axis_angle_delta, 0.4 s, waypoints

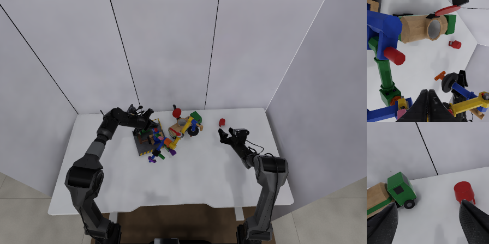R 482 -237 122, 89 40 -23, 31 -88 -35, 62. L 428 120 253, 30 -64 -71, 46 -56 69, 0. Camera -105 -28 1071, 56 1 -83, 2 -100 -1

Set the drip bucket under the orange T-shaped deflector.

right position: 7.2 -2.4 -6.5; rotation: -0.97 -0.12 0.21 21.6; gripper: 6.3
left position: 0.0 0.0 0.0
